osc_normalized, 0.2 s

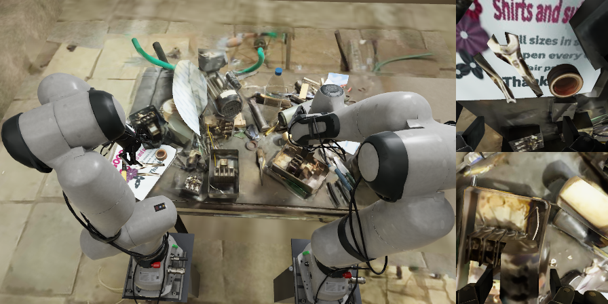R 416 -262 118, 0 -1 -100, 90 -44 1, 68. L 361 397 91, -17 -49 -85, 92 -40 5, 89. Camera -197 24 1115, 50 3 -86, 5 -100 -1

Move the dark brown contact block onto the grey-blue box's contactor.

[0.000, 0.000, 0.000, 0.000, 0.000, 0.000, -0.52, -0.020, -0.113, 0.008, 0.026, -0.031, -0.205, -1.00]
